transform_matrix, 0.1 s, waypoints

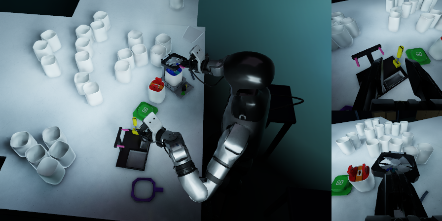R 292 -238 182, 92 -18 -36, -20 -98 -2, 3. L 332 127 174, 85 -30 -43, -34 -94 0, 36. Camera 58 608 1090, 20 -53 -83, -94 -35 0
right matrix: 0.346 -0.201 0.917 0.292 -0.091 -0.979 -0.180 -0.238 0.934 -0.021 -0.357 0.182; gripper: 0.003
left matrix: 0.400 -0.337 0.852 0.332 -0.148 -0.941 -0.303 0.127 0.905 -0.004 -0.426 0.174; gripper: 0.036

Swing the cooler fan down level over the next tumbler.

right matrix: 0.326 -0.185 0.927 0.285 -0.066 -0.983 -0.173 -0.232 0.943 -0.005 -0.333 0.147
left matrix: 0.406 -0.328 0.853 0.332 -0.144 -0.945 -0.295 0.127 0.903 -0.003 -0.431 0.175
